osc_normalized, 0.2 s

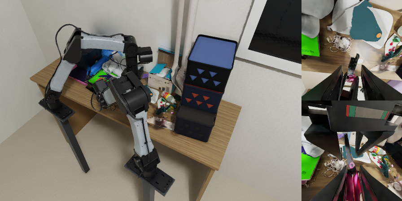R 258 0 92, 92 0 -39, 8 -98 19, 27. L 299 12 98, -8 -7 -99, 38 -93 4, 41. Camera -321 -546 869, 56 40 -73, 59 -81 1

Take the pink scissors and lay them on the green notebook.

[0.000, 0.000, 0.000, 0.000, 0.000, 0.000, 0.76, 0.000, 0.000, 0.004, 0.000, 0.000, 0.000, 0.26]
